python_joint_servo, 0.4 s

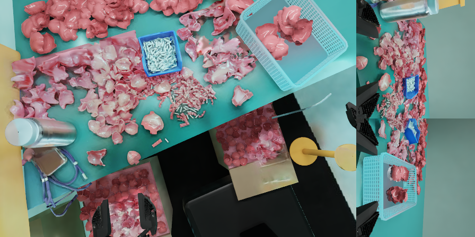R joints 28 -15 -53 -158 -45 59 26, 376 -327 153, 92 28 -27, 29 -96 -3, 82. L joints 20 10 52 -160 32 66 -35, 378 346 152, 94 -21 -28, -22 -98 1, 79. Camera 452 155 752, 8 -3 -100, -40 -91 0
right.servo_j([0.486, -0.264, -0.926, -2.755, -0.783, 1.025, 0.458])
right.gripper.move(0.082)
left.servo_j([0.356, 0.179, 0.912, -2.790, 0.552, 1.153, -0.607])
left.gripper.move(0.079)

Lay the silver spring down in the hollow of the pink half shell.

right.servo_j([0.371, -0.452, -0.856, -2.783, -0.953, 1.210, 0.275])
right.gripper.move(0.076)
left.servo_j([0.196, 0.243, 0.875, -2.848, 0.750, 1.477, -0.341])
left.gripper.move(0.014)
